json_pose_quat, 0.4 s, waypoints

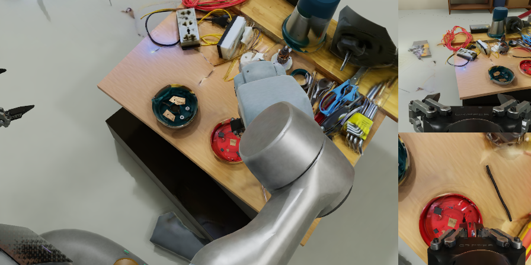R 549 -77 13, 0 -1 -100, 69 -72 1, 13. L 305 339 233, 79 -21 -58, -27 -96 -2, 104. Camera 154 -204 1098, 30 20 -93, 56 -83 0
{"right": {"position": [0.549, -0.077, 0.013], "rotation": [0.003, 0.928, 0.373, 0.001], "gripper": 0.013}, "left": {"position": [0.305, 0.339, 0.233], "rotation": [0.054, 0.881, -0.123, 0.454], "gripper": 0.104}}

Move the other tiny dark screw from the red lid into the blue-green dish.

{"right": {"position": [0.549, -0.077, 0.012], "gripper": 0.002}}
